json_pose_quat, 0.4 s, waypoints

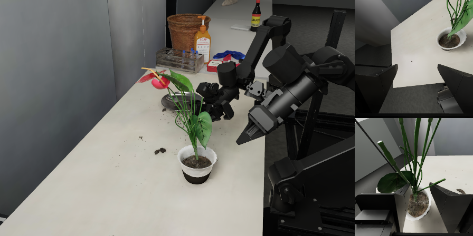R 284 159 176, 51 80 -31, 70 -60 -39, 35. L 126 346 268, 62 25 -75, -19 -88 -44, 86. Camera 135 946 669, 22 -83 -51, -97 -25 0
{"right": {"position": [0.284, 0.159, 0.176], "rotation": [0.381, -0.777, -0.231, -0.444], "gripper": 0.035}, "left": {"position": [0.126, 0.346, 0.268], "rotation": [0.187, -0.920, 0.162, -0.304], "gripper": 0.086}}

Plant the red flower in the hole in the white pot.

{"right": {"position": [0.284, 0.161, 0.170], "rotation": [0.388, -0.770, -0.233, -0.449], "gripper": 0.000}}
